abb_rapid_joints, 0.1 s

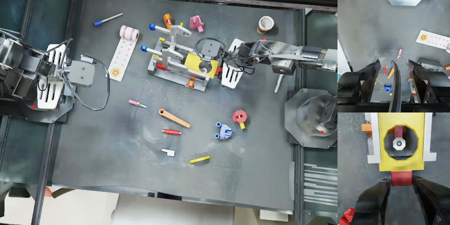R joints -21 -2 34 2 42 -8, 116 -131 75, 7 26 -96, 97 -23 1, 30. L joints -13 -39 29 3 86 -14, -33 280 253, -1 -24 -97, 100 1 -1, 49. Camera -196 22 919, 19 1 -98, 9 -100 1
T_ROB_R: MoveAbsJ [-20.6,-2.1,34.1,2.1,41.6,-7.5], vmax, fine, tool0;
T_ROB_R: g_MoveTo 29.6;
T_ROB_L: MoveAbsJ [-12.7,-39.5,29.1,2.6,86.4,-14.3], vmax, fine, tool0;
T_ROB_L: g_MoveTo 48.8;

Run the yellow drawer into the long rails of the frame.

T_ROB_R: MoveAbsJ [-20.3,-1.4,32.5,2.1,41.6,-7.1], vmax, fine, tool0;
T_ROB_R: g_MoveTo 0.0;
T_ROB_L: g_MoveTo 49.3;
